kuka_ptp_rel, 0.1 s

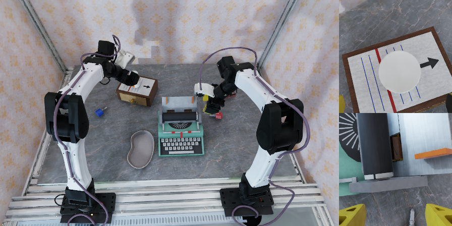R joints 9 103 87 -63 -24 -73, 356 -174 153, 9 43 -90, 99 -11 5, 50. L joints -6 118 103 -37 17 21, 523 169 173, 53 -38 -76, -58 -81 0, 83. Camera -161 14 866, 56 -3 -83, -4 -100 1

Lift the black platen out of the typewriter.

R: PTP_REL {A1 3.40, A2 0.74, A3 1.67, A4 -0.63, A5 2.87, A6 2.18}
R: GRIP(49.1)
L: GRIP(83.6)
